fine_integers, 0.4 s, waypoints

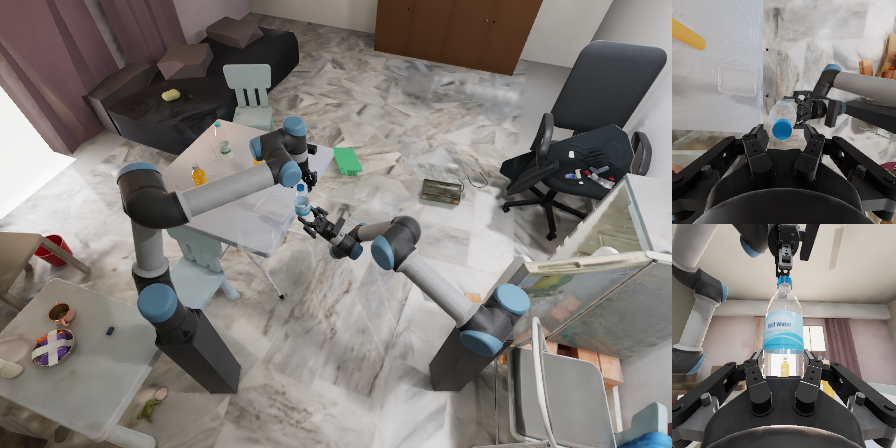R 432 126 911, 36 77 52, 91 -42 0, 59. L 435 130 1065, 0 0 -100, -34 -94 0, 64. Camera -540 0 2066, 62 -1 -79, -1 -100 0
43182,12585,91137,-10140,-6441,-17986,5934,43527,12973,106471,-30931,5435,-14,6389

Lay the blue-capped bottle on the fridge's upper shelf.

43248,11625,90670,-10505,-6555,-17990,1987,43571,13047,109882,-30877,5418,15,6418
